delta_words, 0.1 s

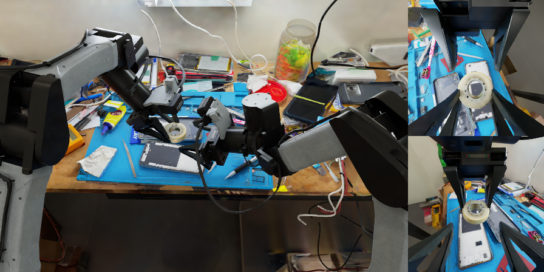R -32 610 485, -89 32 34, 36 0 93, 79. L -81 608 505, 61 76 -24, -36 -1 -93, 50. Camera 703, 0 78 62, 100 1 0

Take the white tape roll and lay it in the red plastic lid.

R left 12 up 1 away 8 tipnear 1 open 1 L right 0 close 12
